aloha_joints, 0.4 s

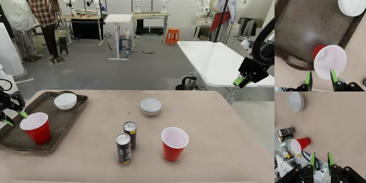R joints 11 -11 -29 -116 23 91 -29, 454 -447 251, -9 53 -84, 14 -83 -54, 30. L joints -8 -46 17 -161 -5 124 -20, 343 410 155, 16 -27 -95, 46 -83 31, 41. Camera -90 -35 569, 83 0 -55, 0 -100 1
[-0.143, -0.811, 0.296, -2.807, -0.085, 2.169, -0.354, 0.48, 0.200, -0.185, -0.502, -2.019, 0.406, 1.588, -0.507, 0.35]

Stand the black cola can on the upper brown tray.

[-0.229, -0.791, 0.165, -2.780, -0.118, 2.154, -0.455, 1.00, 0.200, -0.185, -0.502, -2.019, 0.406, 1.588, -0.507, 0.36]
